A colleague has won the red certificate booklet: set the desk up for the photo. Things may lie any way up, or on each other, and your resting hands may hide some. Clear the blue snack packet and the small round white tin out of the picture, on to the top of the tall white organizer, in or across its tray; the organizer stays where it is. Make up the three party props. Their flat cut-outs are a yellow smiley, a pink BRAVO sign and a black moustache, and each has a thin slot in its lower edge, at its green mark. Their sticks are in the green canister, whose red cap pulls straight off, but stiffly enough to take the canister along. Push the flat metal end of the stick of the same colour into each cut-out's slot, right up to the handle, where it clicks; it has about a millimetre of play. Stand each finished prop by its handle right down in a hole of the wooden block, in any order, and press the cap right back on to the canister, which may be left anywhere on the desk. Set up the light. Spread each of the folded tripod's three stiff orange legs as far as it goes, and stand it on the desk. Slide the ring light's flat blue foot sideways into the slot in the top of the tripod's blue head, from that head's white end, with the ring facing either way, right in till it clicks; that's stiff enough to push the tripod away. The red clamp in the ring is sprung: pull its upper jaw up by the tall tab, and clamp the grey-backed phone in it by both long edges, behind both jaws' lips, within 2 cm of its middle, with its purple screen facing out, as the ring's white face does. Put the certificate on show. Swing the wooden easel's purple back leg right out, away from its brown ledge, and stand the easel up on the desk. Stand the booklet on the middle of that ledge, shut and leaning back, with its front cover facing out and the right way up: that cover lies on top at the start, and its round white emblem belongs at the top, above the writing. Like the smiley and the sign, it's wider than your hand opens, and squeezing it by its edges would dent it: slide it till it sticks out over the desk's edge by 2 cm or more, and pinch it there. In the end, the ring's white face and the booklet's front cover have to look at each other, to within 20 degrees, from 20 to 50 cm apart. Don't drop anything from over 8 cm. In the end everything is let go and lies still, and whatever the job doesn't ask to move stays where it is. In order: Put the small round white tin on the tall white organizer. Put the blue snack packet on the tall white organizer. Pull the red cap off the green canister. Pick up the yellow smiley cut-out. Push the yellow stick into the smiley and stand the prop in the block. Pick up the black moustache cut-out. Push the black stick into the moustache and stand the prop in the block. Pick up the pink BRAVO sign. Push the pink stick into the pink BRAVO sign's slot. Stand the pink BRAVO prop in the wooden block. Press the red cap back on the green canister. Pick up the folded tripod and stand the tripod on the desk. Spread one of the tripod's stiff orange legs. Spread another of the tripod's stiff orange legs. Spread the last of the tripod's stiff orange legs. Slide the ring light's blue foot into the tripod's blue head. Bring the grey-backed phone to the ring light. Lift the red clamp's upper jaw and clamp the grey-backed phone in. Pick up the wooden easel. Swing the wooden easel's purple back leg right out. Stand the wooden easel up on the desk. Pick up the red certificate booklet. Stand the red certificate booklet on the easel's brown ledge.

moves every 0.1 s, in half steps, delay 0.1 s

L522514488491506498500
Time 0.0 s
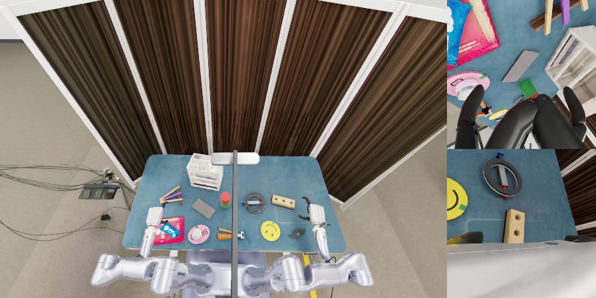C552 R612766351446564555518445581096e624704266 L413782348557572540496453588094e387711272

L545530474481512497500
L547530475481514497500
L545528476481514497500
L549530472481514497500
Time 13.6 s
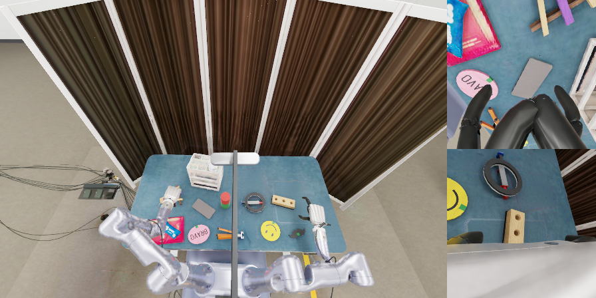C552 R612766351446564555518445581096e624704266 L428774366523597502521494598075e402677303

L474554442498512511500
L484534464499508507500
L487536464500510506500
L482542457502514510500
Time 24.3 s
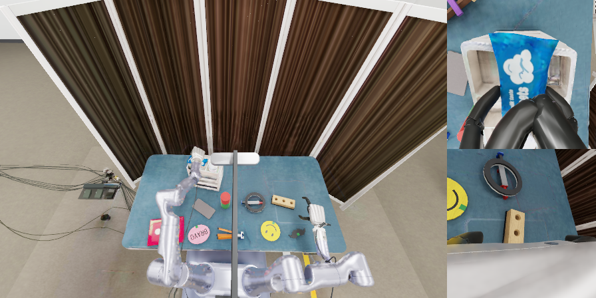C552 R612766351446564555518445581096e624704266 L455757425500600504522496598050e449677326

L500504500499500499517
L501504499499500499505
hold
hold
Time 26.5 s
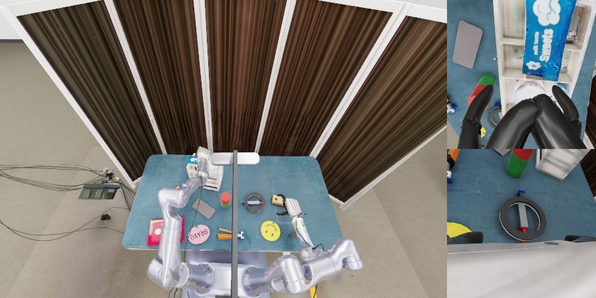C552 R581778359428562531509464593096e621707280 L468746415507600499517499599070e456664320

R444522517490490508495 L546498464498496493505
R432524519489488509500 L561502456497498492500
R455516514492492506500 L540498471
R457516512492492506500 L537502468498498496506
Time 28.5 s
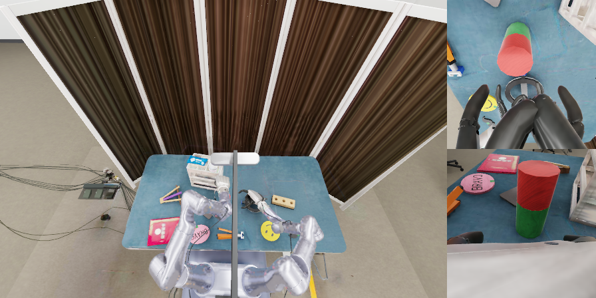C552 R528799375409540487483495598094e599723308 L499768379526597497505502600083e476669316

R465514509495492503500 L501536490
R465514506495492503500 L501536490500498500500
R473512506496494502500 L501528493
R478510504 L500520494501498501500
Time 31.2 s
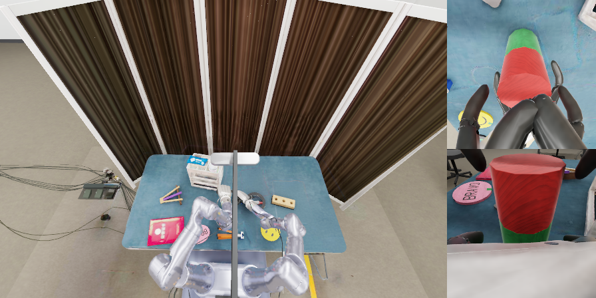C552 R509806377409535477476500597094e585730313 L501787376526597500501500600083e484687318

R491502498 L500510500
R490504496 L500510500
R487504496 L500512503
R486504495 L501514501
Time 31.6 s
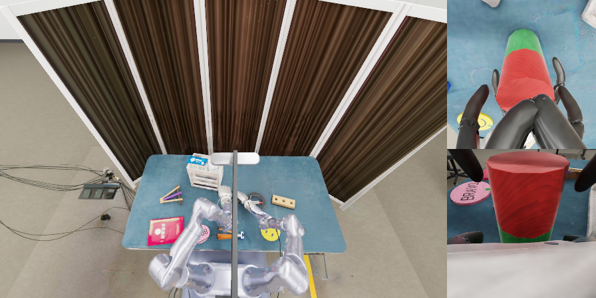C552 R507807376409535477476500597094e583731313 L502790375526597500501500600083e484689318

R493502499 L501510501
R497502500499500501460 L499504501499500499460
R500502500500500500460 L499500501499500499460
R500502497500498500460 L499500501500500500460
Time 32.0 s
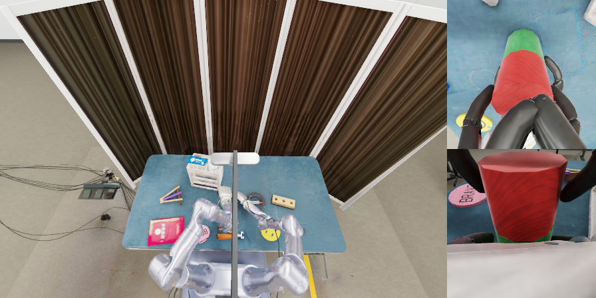C552 R505807376409534477476500597065e582732313 L503791375526596500501500600064e484691318

R498502496500500500460 L496498502500500500460
R498502496501500499460 L496498502500500500460
R500502497499500501460 L497500503500498500460
hold
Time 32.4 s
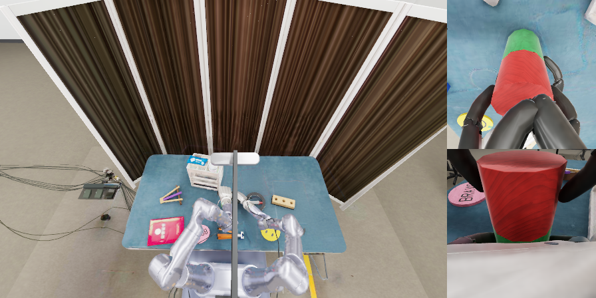C552 R505807376409534477476500597062e582732313 L502791375526596499502500600063e484690318

hold
hold
hold
L499490501
L499482501
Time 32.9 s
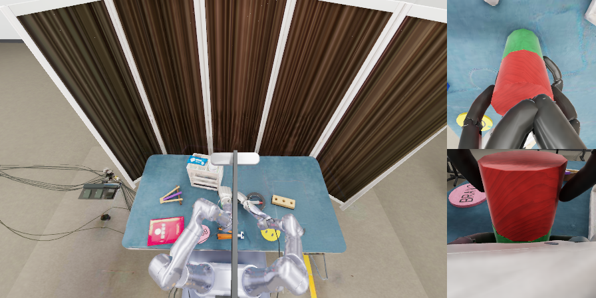C552 R505807376409534477476500597062e582732313 L502791375526596499501500600063e484690318

L497470503
L500460506
L499446504
L499432504
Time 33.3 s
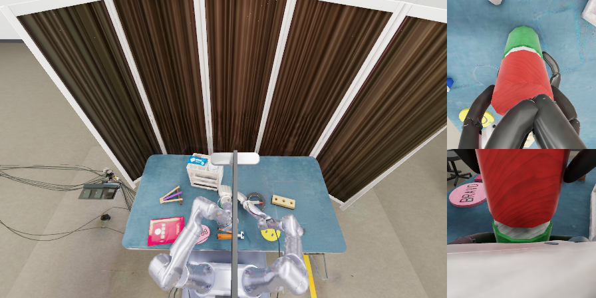C552 R505807376409534477476500597062e582732313 L502786375526597499501501600063e483685318

L503426503
L504424504
L503454503
L503482503
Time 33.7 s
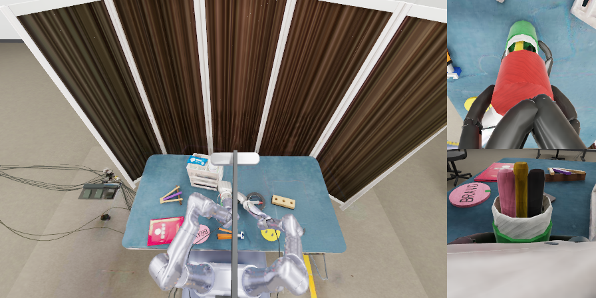C552 R505807376409534477476500597062e582732313 L502773376526597500501500600063e479676318

hold
hold
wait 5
R500500500500500500532 L512494487500516500490
R500500500500500500532 L526490475501530501490
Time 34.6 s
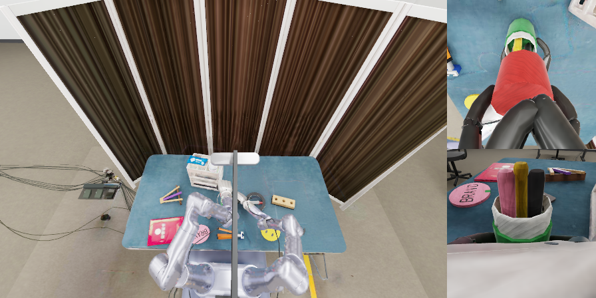C552 R505807376409534477476500597062e583732313 L503772375526596499503500600063e479674317

R523492504500500500521 L528490472500536503490
R543476515501500501506 L525492472500536503490
R555470525 L524500473501536501490
R552466528 L523508472501536501490
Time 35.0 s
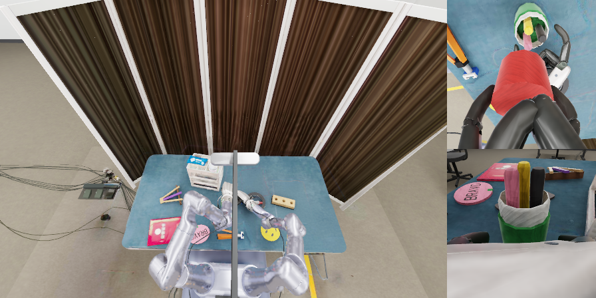C552 R511806377409534477476502597083e585729313 L509770369525597493528500596063e476670317

R546462536 L521518473500532503490
R539456546 L519522476499530501490
R526462537 L513522482499522501490
R526464537 L510530480499520501490
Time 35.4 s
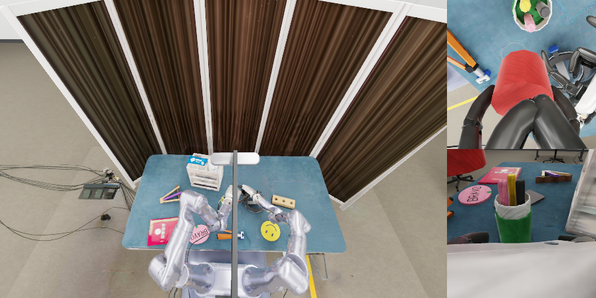C552 R521799384409533477476502597083e588723315 L514773364522597488549500587063e473672319

R529460542 L517536478501526501490
R528460541505500497500 L513536477500524503490
R510478519 L514546475499524501490
R499492504 L520558472499530501490
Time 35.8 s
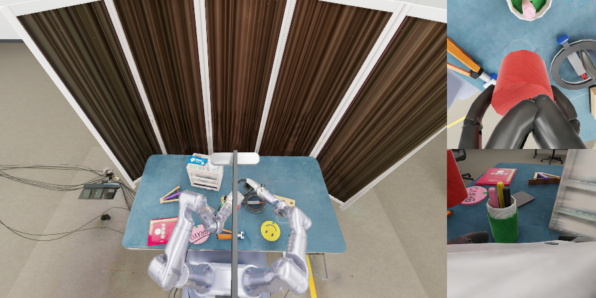C552 R527792392409535478477501597083e587718317 L518779360519597485563499578063e471677322

R494496500 L513546479499520501490
R494496500 L512548481499518501490
R494494500 L517558481501524501490
R494494500 L513558477499522501490
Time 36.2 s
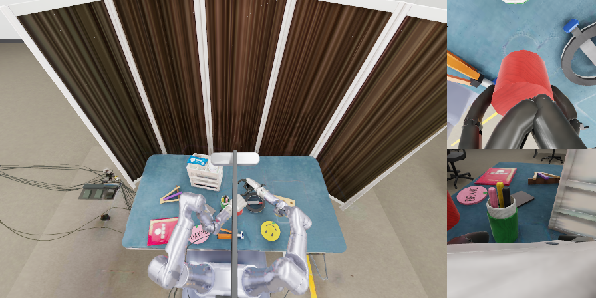C552 R527792392409535478477501597083e588718318 L522788356516597483575499566063e470686325

R494494500 L512558478497520503490
R496494502 L513556482500520503490
R496494502 L512554481499518501490
R496494502 L505534488499512501490
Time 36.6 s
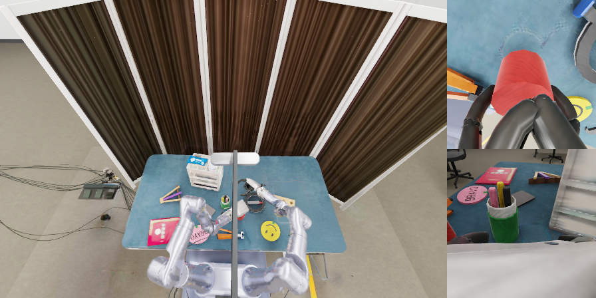C552 R527793392409535478477501597083e588718318 L525799352512597480584501554063e469695326

R496494502 L500528494
R496494502 L500530497
R496494502 L498532496
R496494502 L498526496500502500490
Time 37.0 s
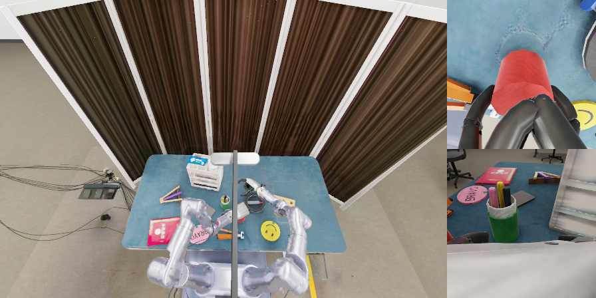C552 R527793392409535478477501597083e588718318 L526805351511597479586501551063e469700326

R496494502 L500520497
R496496502 L500514497
L499512499
L499516499
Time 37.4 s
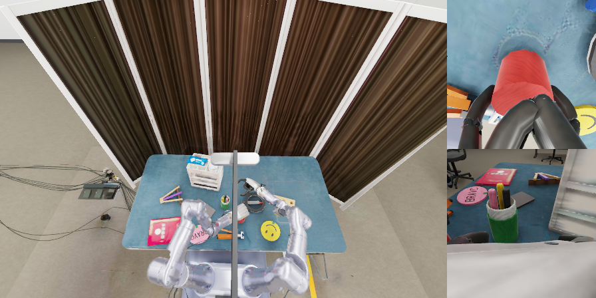C552 R527792392409535478476500597083e587718318 L526808351511597479587501550063e469704325

L497518497
L497518497
L499510499500500500526
L499506499500500500526
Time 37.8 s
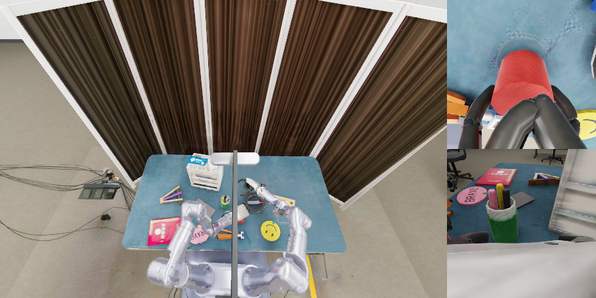C552 R527792392409535478476500597083e587718318 L526810351511597479587501550063e469706325

L499504499500502500519
L497502500500502500506
hold
hold
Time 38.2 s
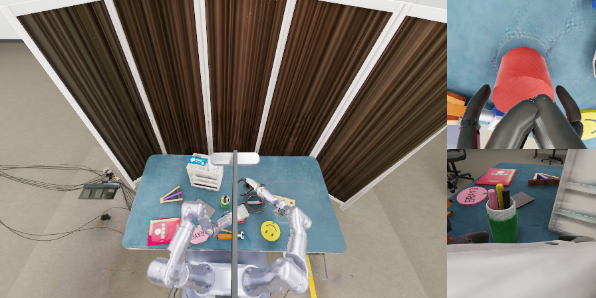C552 R527792392409535478476500597083e588717318 L526810350511597479587501549079e469706325

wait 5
R525508482507490490500 L499482504
R548514465515482481500 L496462507
R544514472511488485500 L498464509
R539514468511488485496 L499464510
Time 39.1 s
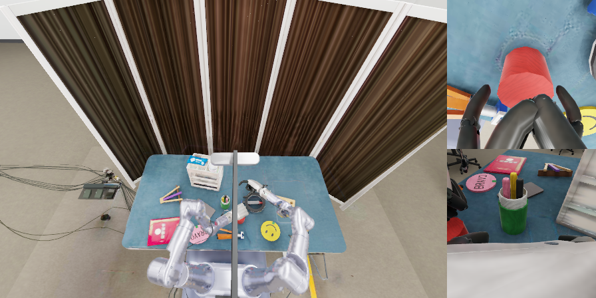C552 R532793388414543474469496595083e590716317 L525807351511597479587501549079e468702326

R547516459514482478500 L496458507
R544514469509488484500 L499464507
R542512471511488485500 L502482504
R550516459513484479500 L503496497
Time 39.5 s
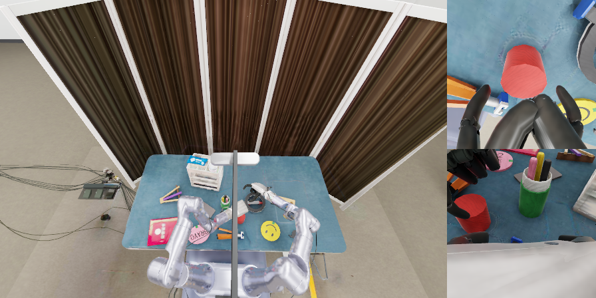C552 R540795382423556470459492591083e595714314 L524800353511597480587501550079e466696327

R541514470509488484500 L503500497
R539512468511488485496
R549516461516482479500
R542514468509488484500
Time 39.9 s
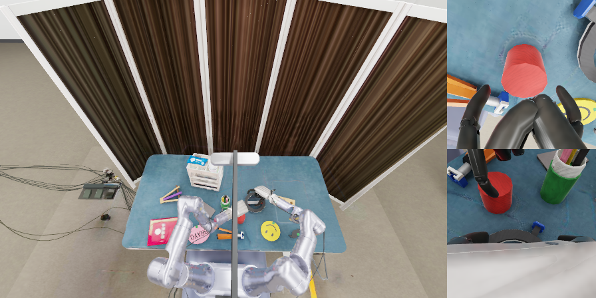C552 R549798375435569468448489585082e599713312 L524800353511597479587501549079e466696327

R539512468509488484500
R549514461515484481500
R542514468509488487500
R541514467509488484494
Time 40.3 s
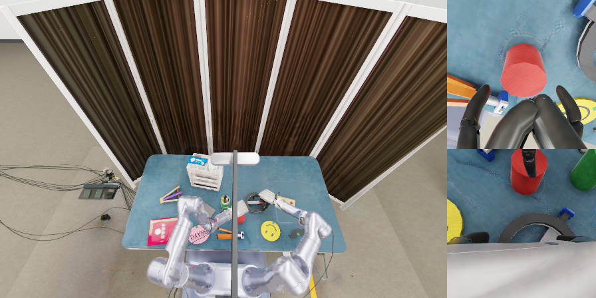C552 R558801368447579469438489578081e604711308 L525800353511597479587501549079e466696327

R550516462514482478494
R541512467508488485500
R539512468511488485500
R549514461516484479500
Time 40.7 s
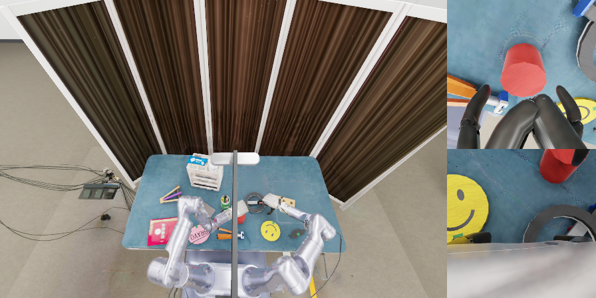C552 R566803362461587472429491570075e607710306 L525800353511597479587501549079e466696327

R539514465508488485500
R537512468506488487494
R542512468512486484494
R542514465509488484500
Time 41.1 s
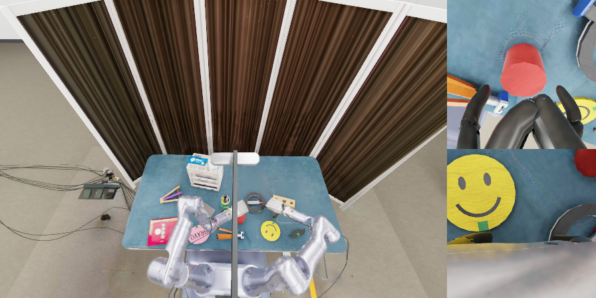C552 R574806356474594477421494562070e609709303 L525800353511597479587501549079e466696327

R522508479505494491500
R518506483504496493500
R522508482505494491500
R522508482504494493500
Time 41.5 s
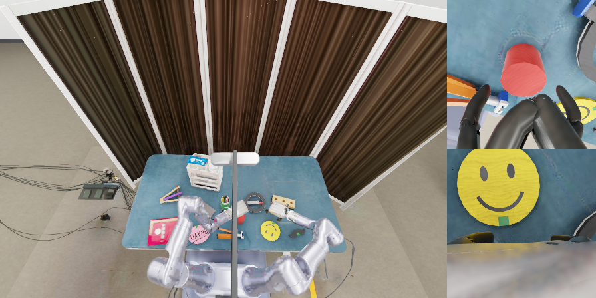C552 R579807352483597481418497557068e612708300 L525800353511597479587501549079e466696327

R518506483503494494500
R515504489503496494500
R514504488503496494500
R514506488503496494500
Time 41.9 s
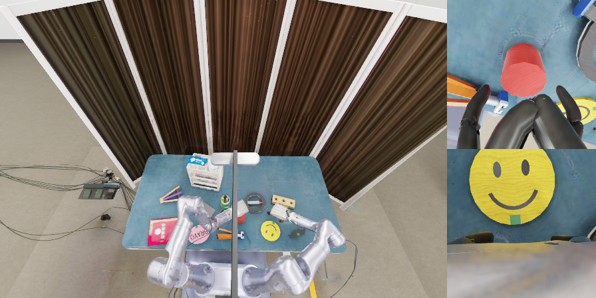C552 R582808350488598483416499553068e612708299 L525800353511597479587501549079e466696327

R512506487
R511504488503498497500
R510504492
R504502496
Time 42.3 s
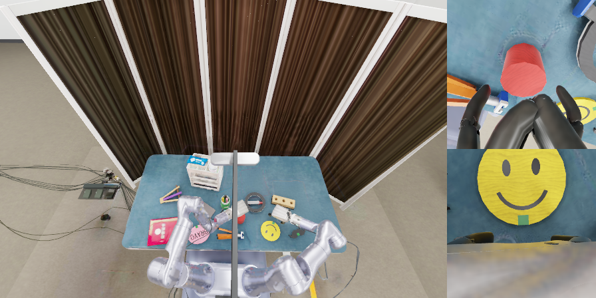C552 R584809348491598485414500552068e613708298 L525800353511597479587501549079e466696327

hold
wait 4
R501516499
R501528499
R498530496
